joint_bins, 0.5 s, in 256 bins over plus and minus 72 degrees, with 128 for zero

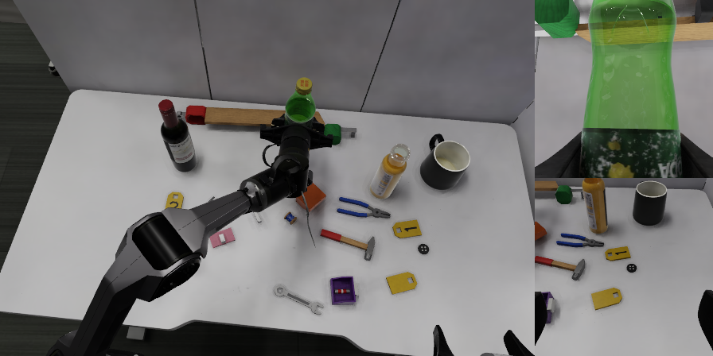R joints 4 0 -24 -3 59 -1, 115 -312 246, 88 3 -48, 4 -100 1, 99. L joints -44 132 -106 70 39 93, 527 -10 178, 87 -1 -50, 3 100 2, 55. Camera -4 -7 938, 46 5 -89, 12 -99 0

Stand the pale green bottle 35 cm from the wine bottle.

128 128 128 128 128 128 255 124 142 116 129 118 132 124
